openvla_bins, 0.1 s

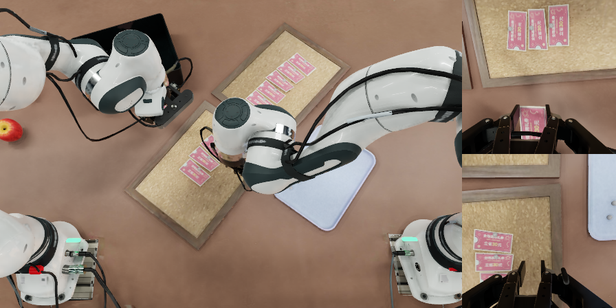R 5 38 1007, 1 34 94, 77 60 -22, 29. L -196 -119 1023, 1 30 95, -68 70 -21, 45. Camera 1038, -1 -34 -94

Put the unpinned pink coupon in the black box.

113 126 129 128 128 128 82 119 108 133 128 128 128 16
